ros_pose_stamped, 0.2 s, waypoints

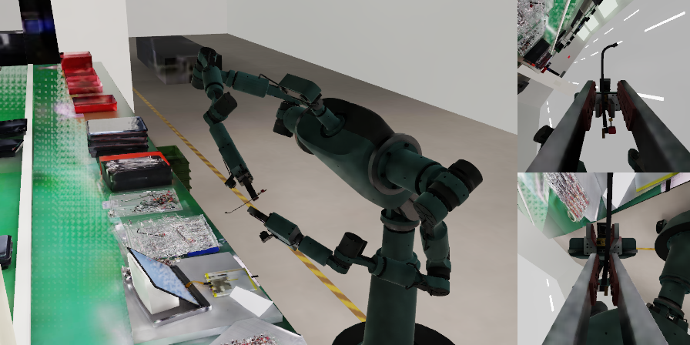R 564 -33 277, -13 77 -63, -50 -60 -62, 8. L 579 -3 240, 51 -79 33, 51 59 63, 20. Base. Camera 1197 1273 875, -42 -84 -34, -90 45 0
right_pose: {position: {x: 0.5642, y: -0.0330, z: 0.2773}, orientation: {x: -0.878, y: 0.210, z: 0.169, w: 0.396}}
right_gripper: {position: 0.0084}
left_pose: {position: {x: 0.5786, y: -0.0034, z: 0.2396}, orientation: {x: 0.439, y: 0.375, z: -0.112, w: 0.808}}
left_gripper: {position: 0.0204}
base: {forward: 0.0000, left: 0.0000, turn_left: 0.000}

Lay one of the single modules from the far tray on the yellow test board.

right_pose: {position: {x: 0.5642, y: -0.0330, z: 0.2774}, orientation: {x: -0.877, y: 0.210, z: 0.169, w: 0.397}}
right_gripper: {position: 0.0027}
left_pose: {position: {x: 0.5809, y: -0.0085, z: 0.2388}, orientation: {x: 0.440, y: 0.378, z: -0.114, w: 0.807}}
left_gripper: {position: 0.0207}
base: {forward: 0.0000, left: 0.0000, turn_left: -0.001}
